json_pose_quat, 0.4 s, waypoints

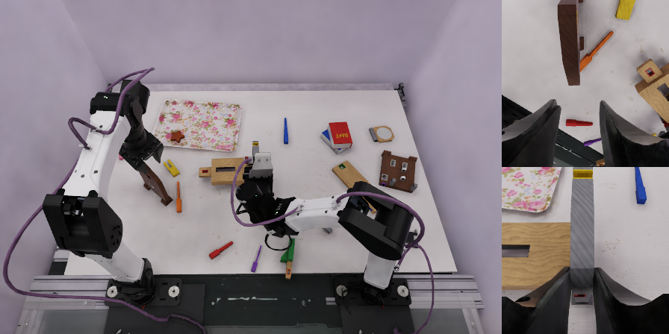R 316 1 100, 97 4 -25, 4 -100 0, 18. L 291 291 197, 18 17 -97, 75 -66 3, 41. Camera -189 24 952, 53 -1 -85, 0 -100 0
{"right": {"position": [0.316, 0.001, 0.100], "rotation": [0.012, -0.791, -0.014, -0.611], "gripper": 0.018}, "left": {"position": [0.291, 0.291, 0.197], "rotation": [0.038, -0.903, -0.411, -0.118], "gripper": 0.041}}

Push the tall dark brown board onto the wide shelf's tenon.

{"right": {"rotation": [0.010, -0.791, -0.009, -0.612], "gripper": 0.006}, "left": {"position": [0.284, 0.294, 0.195], "rotation": [0.055, -0.905, -0.406, -0.117], "gripper": 0.040}}
